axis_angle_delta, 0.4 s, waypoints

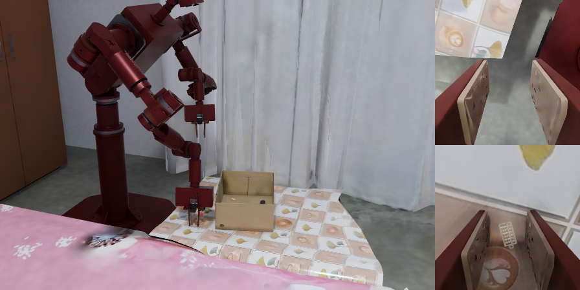R 341 -297 14, 5 -20 -98, -97 -26 1, 24. L 193 151 211, 12 -23 -97, -94 -33 -4, 27. Camera 959 -1740 905, -32 88 -34, 94 34 0

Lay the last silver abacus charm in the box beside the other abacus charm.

right position: 0.1 0.1 0.0; rotation: 0.21 -0.84 0.50 0.3; gripper: 0.5
left position: 0.0 0.0 0.0; gripper: 2.6
